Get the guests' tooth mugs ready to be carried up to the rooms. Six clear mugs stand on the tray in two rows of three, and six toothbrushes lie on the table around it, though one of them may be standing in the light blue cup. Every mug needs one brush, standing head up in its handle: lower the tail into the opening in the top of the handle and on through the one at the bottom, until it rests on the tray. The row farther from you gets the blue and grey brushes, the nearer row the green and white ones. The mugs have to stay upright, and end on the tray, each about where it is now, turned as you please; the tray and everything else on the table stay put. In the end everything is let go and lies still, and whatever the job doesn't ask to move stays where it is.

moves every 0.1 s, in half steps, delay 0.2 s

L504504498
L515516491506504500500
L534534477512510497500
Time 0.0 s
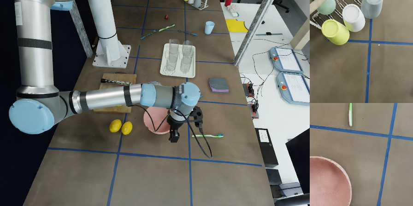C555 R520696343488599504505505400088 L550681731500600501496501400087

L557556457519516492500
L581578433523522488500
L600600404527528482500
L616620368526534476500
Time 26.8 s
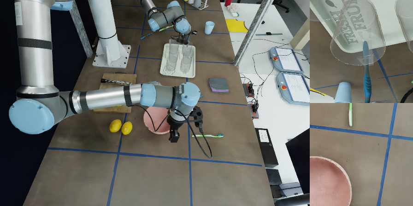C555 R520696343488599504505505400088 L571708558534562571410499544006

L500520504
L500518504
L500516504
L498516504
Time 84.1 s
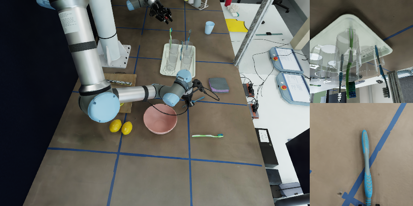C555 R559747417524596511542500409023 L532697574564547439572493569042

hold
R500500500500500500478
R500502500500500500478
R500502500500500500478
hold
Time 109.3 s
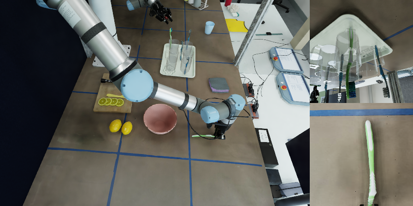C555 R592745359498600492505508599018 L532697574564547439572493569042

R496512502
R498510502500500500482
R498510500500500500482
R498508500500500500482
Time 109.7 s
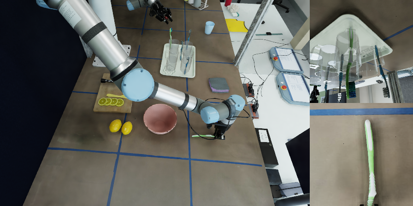C555 R592746359498600492505508600018 L532697574564547439572493569042

R496508500
R496506500498500500495
R496506500498500500495
R500500500500500500495
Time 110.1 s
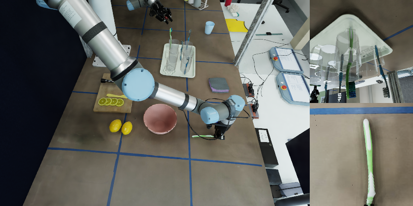C555 R593747359498600492505508600006 L532697574564547439572493569042

hold
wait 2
R500484498
R500468498
R494454504500496500495
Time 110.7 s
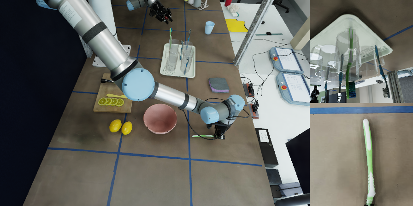C555 R593747359498600492505508600006 L532697574564547439572493569042

R489448511500492500495
R484454519500486500495
R480460526500482500495
R476468530498478500495
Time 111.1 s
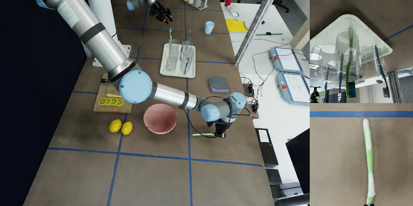C555 R592741360499600492503508600006 L532697574564547439572493569042

R477474532498478500495
R475480534498478500495
R473486538500476500495
R473490538500476500495
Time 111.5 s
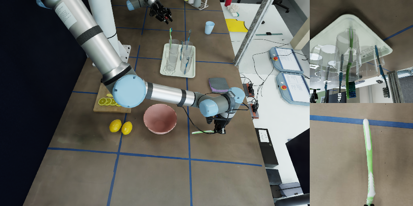C555 R590737364499600492494508600006 L532697574564547439572493569042

R471492540500474500495
R471492540500474500495
R476496530498480500495
R476496530498480500495
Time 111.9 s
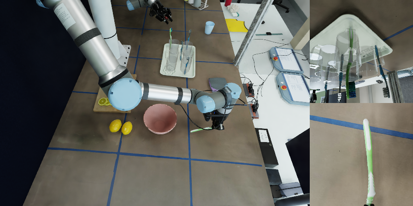C555 R587735369500600492484508598006 L532697574564547439572493569042

R477498532498480500495
R475500536500478500495
R473500538500476500495
R473500538500474500495
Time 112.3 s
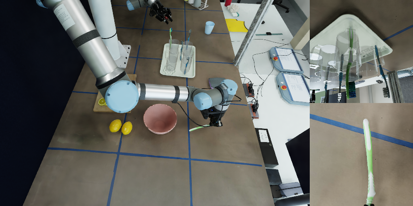C555 R585735373501600492476508597006 L532697574564547439572493569042

R473500540500474502495
R471502540498474502495
R471502540498474502495
R471502540498474500495
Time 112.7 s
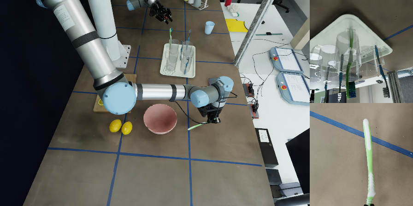C555 R582734378502600492466508594006 L532697574564547439572493569042

R471502540500474500495
R471502540500474500495
R471502540500474500495
R471502542500474500495
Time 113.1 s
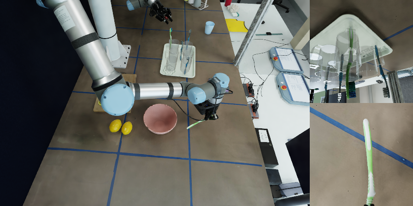C555 R579734383503600492456508589006 L532697574564547439572493569042

R471502542498474500495
R473504540498474500495
R473504540498474500495
R473504540500474500495
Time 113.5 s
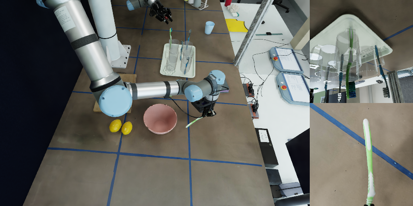C555 R576734388504600493447508584006 L532697574564547439572493569042

R473506540500474500495
R471506542500474500495
R473506540500474500495
R473506542500474500495
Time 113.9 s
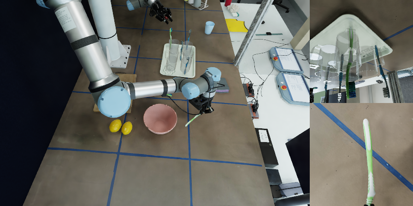C555 R573734393505600493438508578006 L532697574564547439572493569042

R473506542500474500495
R473508542498474500495
R471508542498474500495
R471508540498474500495
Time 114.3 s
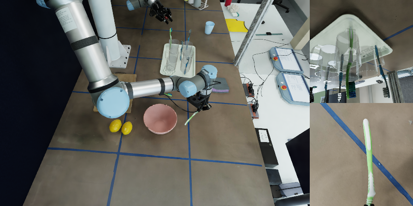C555 R570735398505600494430508571006 L532697574564547439572493569042

R471510540498474500495
R473510540500474500495
R473512540500474500495
R473512540500474500495
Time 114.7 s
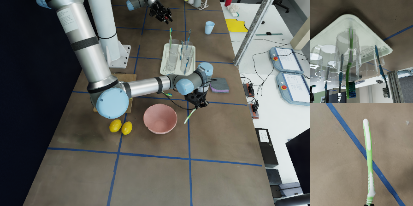C555 R567736403506600494423508563006 L532697574564547439572493569042

R473512542500474500495
R479510532500480500495
R479510532500480500495
R479512532500480500495
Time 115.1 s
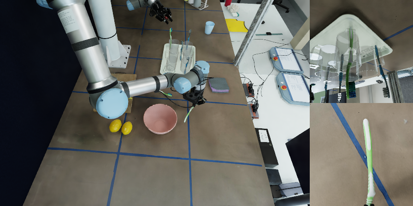C555 R564737408507600495416508554006 L532697574564547439572493569042

R479516534500478500495
R479516534498478500495
R481520532498480500495
R482524528498482500495
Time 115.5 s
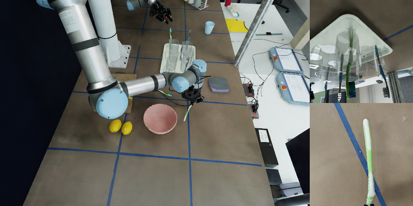C555 R562738412507600496412508547006 L532697574564547439572493569042

R484526523500484500495
R487528517500490500495
R491530509500494500495
R492528503
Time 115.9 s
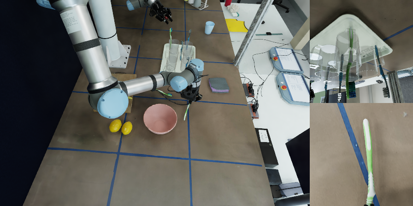C555 R560741416507600496409508541006 L532697574564547439572493569042

R494528500
R496526498
R498522498
R498518500
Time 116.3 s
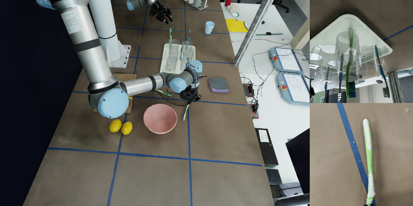C555 R560744416507600496408508539006 L532697574564547439572493569042

R500512500
R500508500
R500506500500500500529
R498504500500500500529
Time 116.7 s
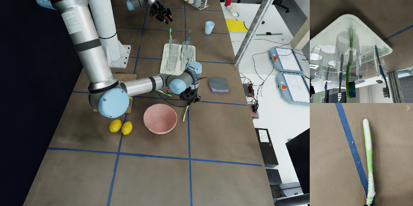C555 R560746416507600496408508539006 L532697574564547439572493569042

R498504500500500500529
R498502500500500500529
R498502500498500500516
hold
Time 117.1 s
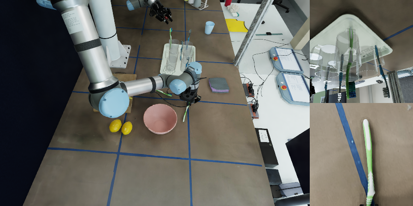C555 R560746416507600496408508539034 L532697574564547439572493569042

hold
hold
hold
hold
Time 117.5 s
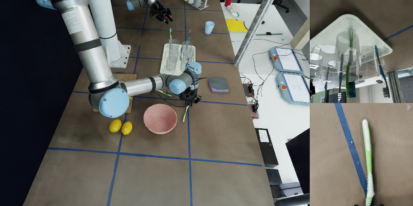C555 R559746416507600495409508539035 L532697574564547439572493569042

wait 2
R502488500
R502478500
R502478498489500509508
R502478496473500516508
R502482496462500523508
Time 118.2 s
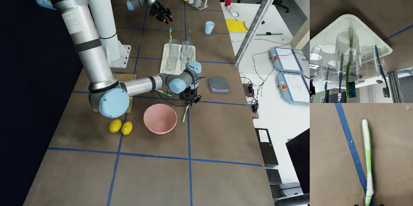C555 R559745416507600495408508539035 L532697574564547439572493569042

R502484496452500528508
R500486498448500532500
R498488496445502535500
R498488496445502535500
